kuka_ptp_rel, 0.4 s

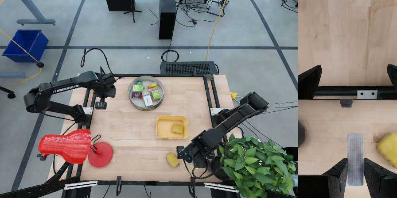R joints 37 95 66 -49 -16 -52, -236 -223 107, -34 0 -94, -1 100 0, 19. L joints 33 74 54 -70 0 33, 107 296 130, 0 0 -100, -100 0 0, 79. Camera -244 8 910, 41 1 -91, 0 -100 -1

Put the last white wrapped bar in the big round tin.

R: PTP_REL {A1 -0.57, A2 -0.19, A3 0.28, A4 -0.63, A5 -0.09, A6 -0.69}
R: GRIP(15.7)
L: GRIP(79.8)
